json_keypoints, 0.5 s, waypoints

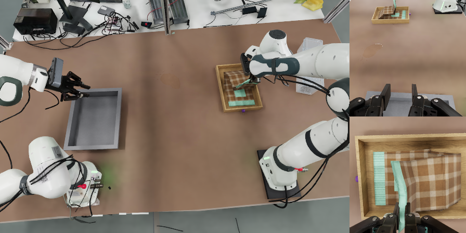R 441 -444 150, -1 0 -100, 100 0 -1, 12. L 328 405 354, 0 -71 -71, -100 0 0, 37. Camera -183 30 1201, 38 -2 -92, -8 -100 -1
{"right": {"points": [442.1, -444.7, 269.7, 425.4, -444.2, 149.8, 457.4, -444.2, 149.6]}, "left": {"points": [328.4, 489.8, 439.0, 300.0, 404.8, 354.3, 356.9, 404.8, 354.3]}}

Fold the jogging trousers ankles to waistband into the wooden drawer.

{"right": {"points": [399.9, -444.8, 220.1, 389.7, -444.4, 100.1, 409.7, -444.4, 100.1]}, "left": {"points": [329.0, 489.3, 439.9, 300.6, 405.1, 354.5, 356.5, 404.9, 354.5]}}
